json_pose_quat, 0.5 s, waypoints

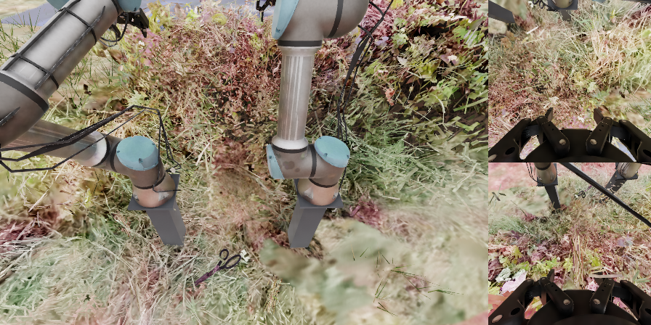R 607 -161 1075, 0 -1 -100, 7 100 -1, 87. L 372 365 1099, 48 -1 -88, 1 100 -1, 88. Camera -554 -6 1437, 68 -3 -74, -2 -100 1
{"right": {"position": [0.607, -0.161, 1.075], "rotation": [0.003, 0.037, 0.999, -0.003], "gripper": 0.087}, "left": {"position": [0.372, 0.365, 1.099], "rotation": [0.247, 0.001, 0.969, -0.007], "gripper": 0.088}}

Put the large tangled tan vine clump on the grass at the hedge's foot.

{"right": {"position": [0.604, -0.149, 1.075], "rotation": [0.001, 0.037, 0.999, -0.002]}}
